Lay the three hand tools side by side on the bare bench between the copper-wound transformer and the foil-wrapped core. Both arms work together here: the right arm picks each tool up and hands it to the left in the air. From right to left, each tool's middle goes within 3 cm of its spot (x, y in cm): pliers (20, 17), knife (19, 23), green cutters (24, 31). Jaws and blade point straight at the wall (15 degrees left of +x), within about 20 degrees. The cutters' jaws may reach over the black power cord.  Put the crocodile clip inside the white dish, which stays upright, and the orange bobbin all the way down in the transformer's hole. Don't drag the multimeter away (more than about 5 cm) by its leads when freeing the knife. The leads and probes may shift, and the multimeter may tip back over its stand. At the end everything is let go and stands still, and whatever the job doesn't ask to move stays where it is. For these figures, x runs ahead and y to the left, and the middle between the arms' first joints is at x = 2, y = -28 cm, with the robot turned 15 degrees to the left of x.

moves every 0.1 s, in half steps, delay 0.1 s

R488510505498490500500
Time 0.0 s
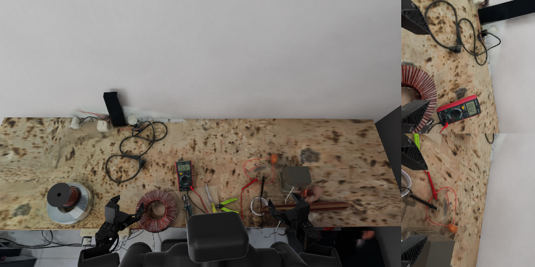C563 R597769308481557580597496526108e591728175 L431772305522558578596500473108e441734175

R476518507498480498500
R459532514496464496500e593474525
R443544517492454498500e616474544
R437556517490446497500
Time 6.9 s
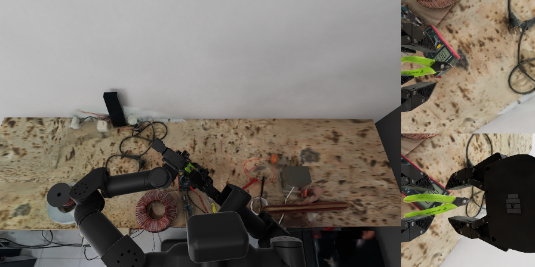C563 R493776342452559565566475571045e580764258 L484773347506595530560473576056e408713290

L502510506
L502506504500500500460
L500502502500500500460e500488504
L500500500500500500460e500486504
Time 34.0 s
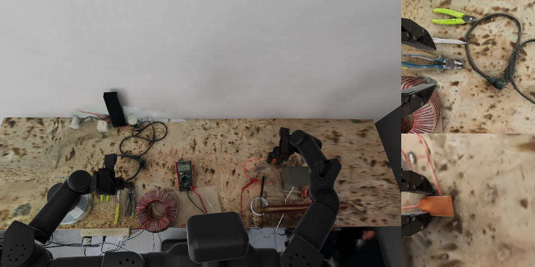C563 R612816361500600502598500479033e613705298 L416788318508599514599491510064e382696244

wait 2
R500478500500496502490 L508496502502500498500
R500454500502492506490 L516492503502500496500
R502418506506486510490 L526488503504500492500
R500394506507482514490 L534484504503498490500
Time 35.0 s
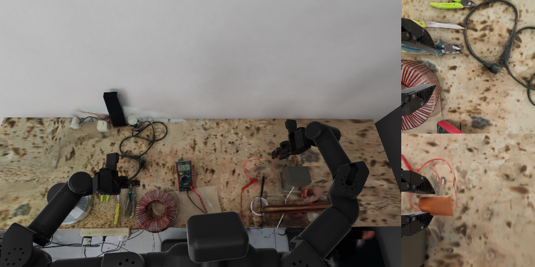C563 R605785360483598506599517503033e623692290 L427782321519596519597479511064e382695242

R372468472507470520490e521508477 L563468509507496482494
R368484471507472520490 L564468507507496482500
R366492469507474520490 L565468509507496482495
R368492467507476520490 L564468507507496482500
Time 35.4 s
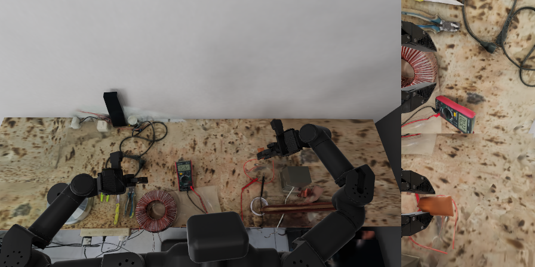C563 R579780354469595506593529523033e626692287 L440776323530592525593466513058e382695240

R368492467505474518490 L564468507507498482495
R368492465505474518490 L562468505507498482500
R364492467507474518490e483528517 L562468507507496482500
R366492467507474518490e479534519 L564468505505496482500
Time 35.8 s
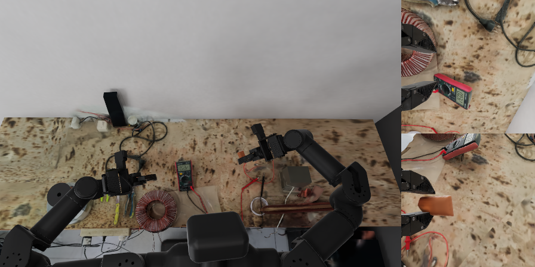C563 R553778348456590504583539540033e624695289 L452769325541586531587453513054e382695239

R364492467507474520490 L564470505505498482495
R364492465505472520490 L564470505507498482495
R366492465505472520490 L566470505507496482494
R366490467507474520490 L566470503505496482500
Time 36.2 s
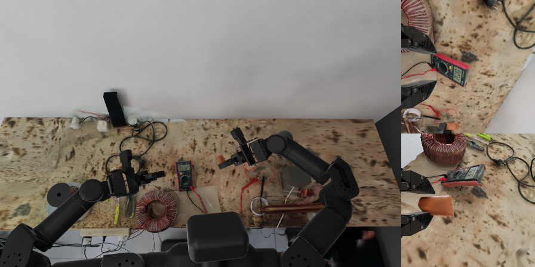C563 R526776342445583499569546556033e618700294 L464762328551578537580441513049e382695240

R368490465507474518490 L566472503505498482495
R368490465505474518490e440544535 L568474505505498482500
R386492470505478516490e443544529 L563496511505498482500
R405494475503484514490 L559518515503498484500
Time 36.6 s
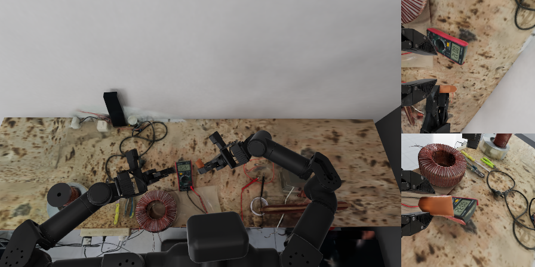C563 R501774336436576492552550569033e609705300 L477757331560568543571431512045e382696244

R439496483500488510490 L547534514501498488500
R459496490500492506490 L539536512502500492500
R484500499 L529534511
R492500498 L525530511
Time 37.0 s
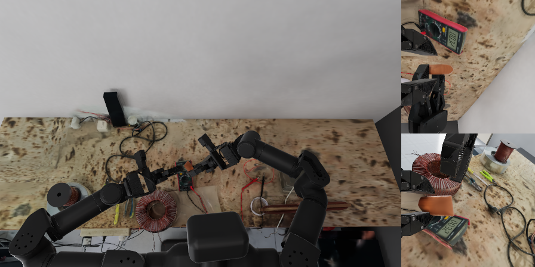C563 R493774333433574489546552572033e604708303 L485762335563563545567426511045e383698251

L522526509e507524524
L518524507e507526520
L516524505
L514520507
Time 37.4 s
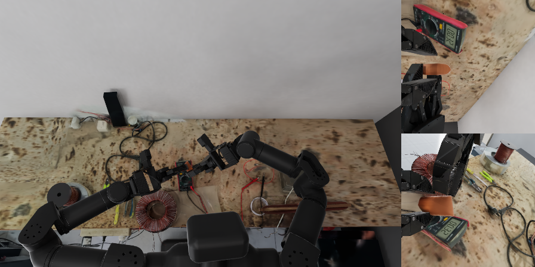C563 R493774333433574489546552572033e603708303 L489767337563563544567426511045e385702256

L510514505
L506510502
L504508500498500498460
L502506498498500498460
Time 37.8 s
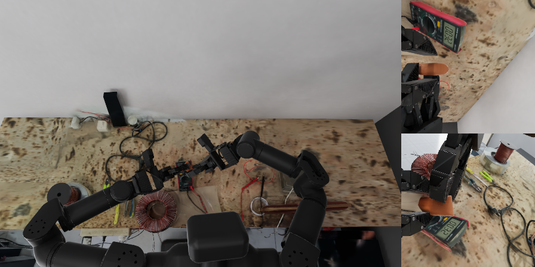C563 R492774333433574489546552572033e603708303 L490768338563563545566426511036e385703258

L500504496498500500464
L498506494498500502476
L498506496498500500476
L498508496498500500476
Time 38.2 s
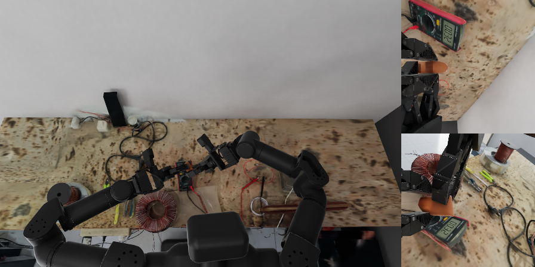C563 R493774333433574489546552572033e603708303 L490767338564563545566425511025e385703258

L500506496
L498506496
L498506496
L500504496
L500504496
L500504496
L500504498
L498504498
R500498502500500500520 L498504498
R500498502500500500520 L500504498
R500498502500500500518 L500504498
R500504496500500500508 L502496500
R500506496 L502496502
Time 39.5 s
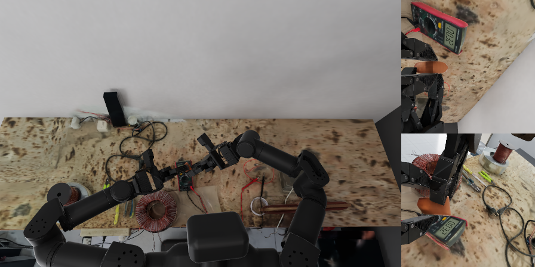C563 R492773334433573490546552572051e603708303 L490769337564564544566426512025e385703258

R502506496
R502504498
hold
R516486501502496498500
R532470504504492496500
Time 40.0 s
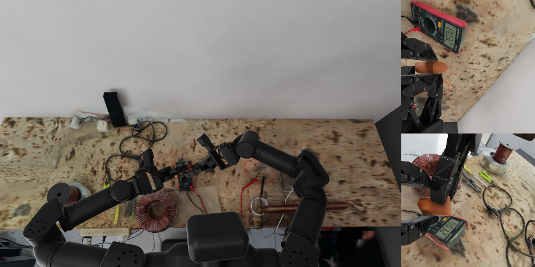C563 R493773333434574488545552572051e604707303 L490769338564563544566426511025e385703258

R561452517512484491500
R583448522515478487500
R606474533517472485500 L485486489496502508490
R618504536519470485500 L471474477493504516490
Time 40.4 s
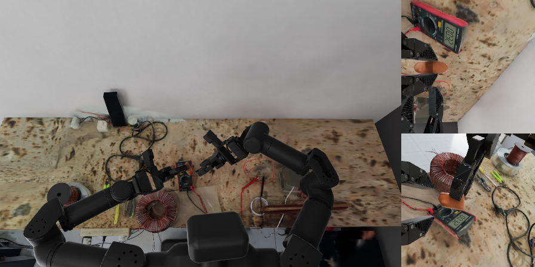C563 R509766337442580486536542583051e609700301 L489769336562566542568428513025e385702257

R624522532519470483493 L450472458489510529490
R624526528517468481493 L435482441484514537490
R624526528517468481491e542488468 L426502428482516541490
R626528528517470481495e544496464 L424520420480516543490
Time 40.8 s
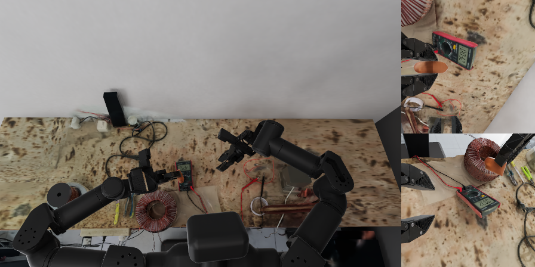C563 R535771344456589485520525595045e617695296 L477767325547584529585448513025e384698253

R623530526515470483494 L423532410478516545490
R623532526515468483500 L423532410478518545490
R628530530517470483494 L425532408478518545490
R630530530517472483495 L427534410478516545490
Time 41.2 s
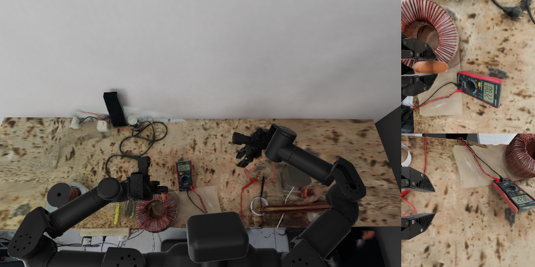C563 R560778350471595489499512599039e624694289 L460774306518598510598481508025e383697251

R628532530515470481493 L446546429482512533490
R626534530515470481495 L465558446487510523490
R601564523513476485495e515532477 L480550469493506512490
R581590516509484490500e505546488 L495536484
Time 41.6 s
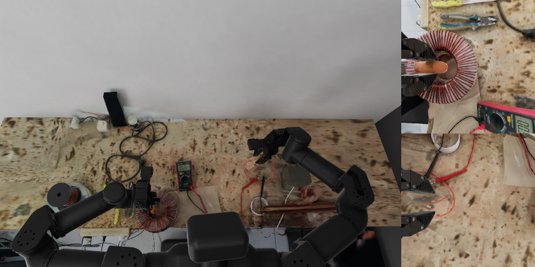C563 R584785357485599496479500598032e629696284 L452783295500600500600500501025e383699252

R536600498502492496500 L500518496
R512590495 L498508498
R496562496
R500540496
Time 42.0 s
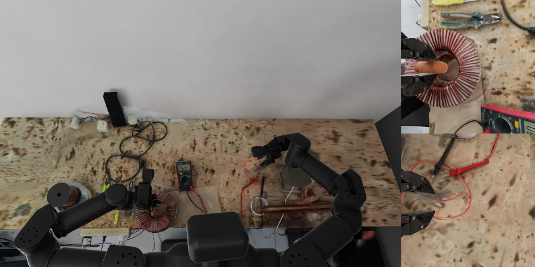C563 R588802357487599497476500597031e628702284 L452785295500600500600500502025e384700253

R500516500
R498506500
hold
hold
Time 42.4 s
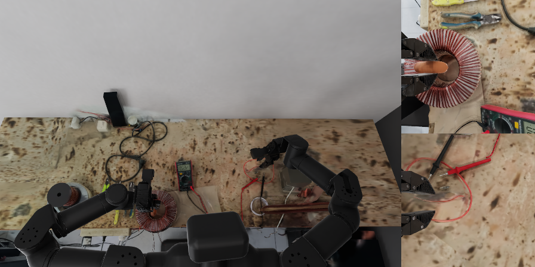C563 R588804357487599497476500597031e627703285 L451785295500600500600500502025e384700253

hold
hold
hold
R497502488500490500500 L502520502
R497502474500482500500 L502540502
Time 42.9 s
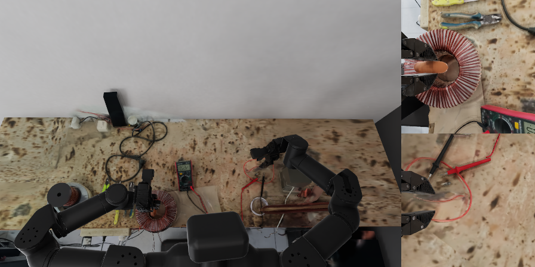C563 R588804356487599497473500596031e628703284 L451787296500600501600500501025e384700253

R498504452500474500494 L502556500
R499504440500466500494 L502562500
R496524450498474500494 L502556498
R494544468498484500500 L500546496
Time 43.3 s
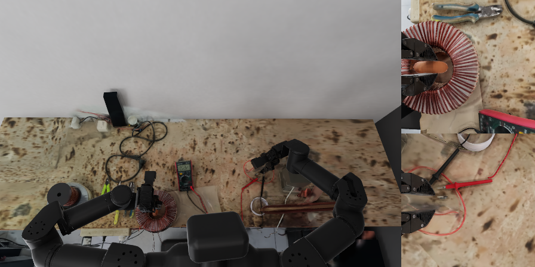C563 R587807347488599494455499589026e630703281 L452798296500600501600500501025e385703256

R493550482500492500500 L500542496
R497544488 L500542496
R498530494 L500534496
R498524496 L500528498
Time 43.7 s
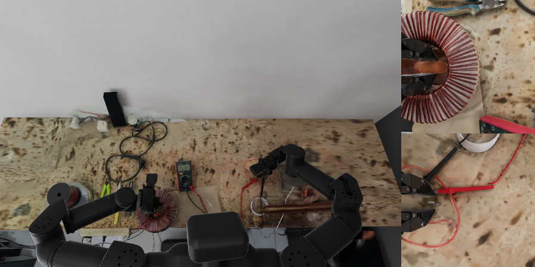C563 R586815345488599494451499587024e629706281 L452806296500600500600500501025e386706258

R498512498e496516500 L500514500
R498508498e498514498 L500504498
R500508496498500500476
R500506494498500500476
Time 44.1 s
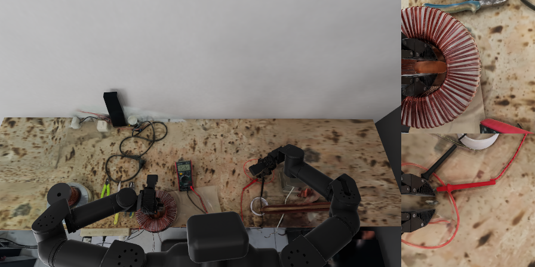C563 R586816345488599494451500587019e629707281 L452808296500600500600500501025e386707259

R500506496500500500483
R500506496500500500492
R500506496500502500492
R500506496500502500492
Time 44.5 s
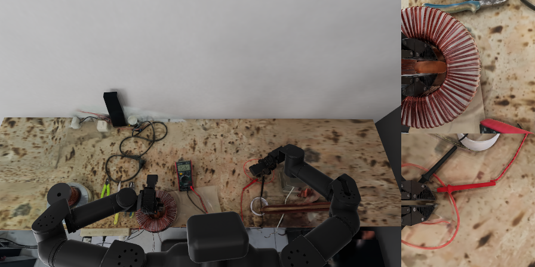C563 R586815345488599494451500587009e629707281 L452808296500600500600500501025e386707259

R500506496
R500506496
R500506496
R500506496
R500484496500508500492 L500500500500500500514
R500464496500518502492 L500500500500500500507
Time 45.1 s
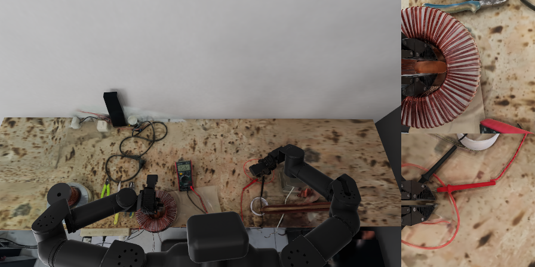C563 R586815345488599494453500588009e630706280 L452807296500600500600500502025e386707259

R498434492500532504492 L500500500500500500505
R498416490500540504492
R492424464500546504492 L498482502
R489440444502550506492 L498464502
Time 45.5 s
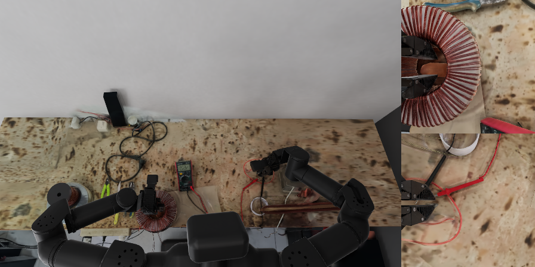C563 R586802341485599498480499598009e635702272 L452807295500600499600500502030e386706258

R484464417500550506492 L500434504
R485478405500550504492 L502416504
R483488395500548504492 L504402508512502497516
R485488395500548504492 L504396510520502499516
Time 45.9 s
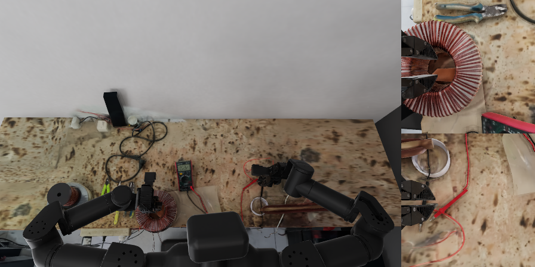C563 R583797324481598505518498598009e641698260 L451792295500600501600500502033e384702254

R487488397498550504492 L504408504518500499523
R489486400500550504492 L504426506516500499515
R494522428494536490492 L502452504512500499513
R500560452485522475492 L504468504508502500507
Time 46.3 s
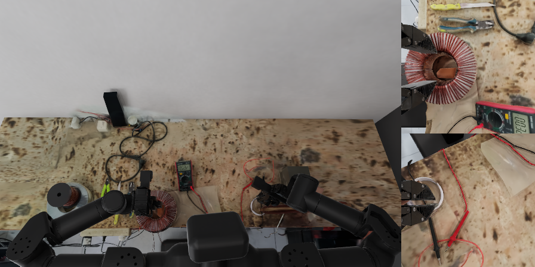C563 R581797305485598510550499587009e642698255 L452777296499599512600500502055e382697246

R495568480487508479492 L504484502
R496560490489500489492e474556549 L502494502
R502544494494500494492e487540517
R496532492
